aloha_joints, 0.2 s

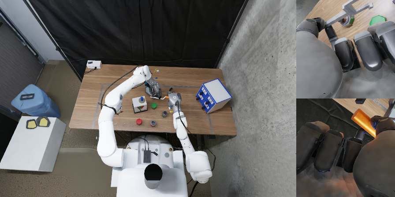R joints -71 -19 -15 -145 -96 -10 42, 508 -130 233, 49 -8 -87, -85 17 -49, 15, tips -53 -153 225, -52 -177 225, -27 -140 130, -8 -146 122, 9 -152 116. L joints -28 15 88 -55 -29 26 -66, 505 -52 220, -87 -20 -44, 46 -8 -88, 4, tips -53 164 213, -54 177 214, -28 152 127, -8 157 118, 9 162 111. Camera -86 39 1314, 47 1 -88, 3 -100 1
[-0.481, 0.257, 1.539, -0.967, -0.502, 0.458, -1.158, 0.04, -0.053, 0.164, 0.213, -0.054, 0.177, 0.214, -0.028, 0.152, 0.127, -0.008, 0.157, 0.118, 0.009, 0.162, 0.111, -1.237, -0.323, -0.271, -2.523, -1.678, -0.170, 0.736, 0.16, -0.053, -0.153, 0.225, -0.052, -0.177, 0.225, -0.027, -0.140, 0.130, -0.008, -0.146, 0.122, 0.009, -0.152, 0.116]

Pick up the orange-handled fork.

[-0.481, 0.257, 1.540, -0.967, -0.502, 0.459, -1.159, 0.00, -0.053, 0.164, 0.213, -0.054, 0.177, 0.214, -0.028, 0.152, 0.127, -0.008, 0.157, 0.118, 0.009, 0.162, 0.111, -1.240, -0.324, -0.269, -2.525, -1.677, -0.170, 0.736, 0.41, -0.059, -0.143, 0.228, -0.055, -0.186, 0.227, -0.027, -0.140, 0.130, -0.008, -0.146, 0.122, 0.009, -0.152, 0.116]
